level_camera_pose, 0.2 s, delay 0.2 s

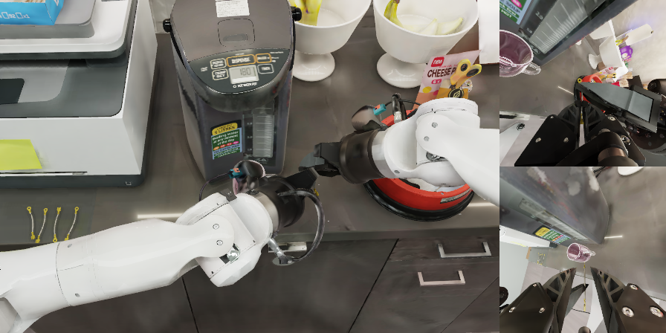R 101 712 490, -60 72 35, 80 57 18, 22. L 100 711 456, 56 49 67, 57 -81 12, 2. Camera 869, 0 82 57, 100 0 0
R525678372440572535580557518022 L525678364556549567557419512002

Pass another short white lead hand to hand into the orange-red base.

R526678372441572536580557517000 L525678364556549567557419512000
